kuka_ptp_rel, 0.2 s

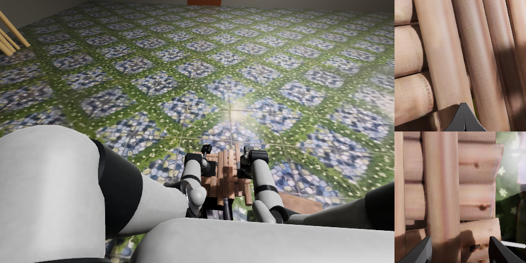R joints 3 -16 10 -74 -22 55 -5, 526 -155 353, 33 -2 -94, -5 -100 0, 40. L joints -3 -23 16 -53 -30 33 -32, 543 -9 340, 37 -51 -78, -27 -86 43, 0. Torso joints 364. Base. Camera 64 63 1088, 71 2 -71, 5 -100 2

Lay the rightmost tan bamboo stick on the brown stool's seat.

R: PTP_REL {A1 0.01, A2 -0.72, A3 -0.07, A4 0.00, A5 -0.14, A6 0.01, A7 0.73}
R: GRIP(39.7)
L: PTP_REL {A1 0.64, A2 -0.01, A3 -0.36, A4 -1.39, A5 -0.07, A6 0.90, A7 -0.01}
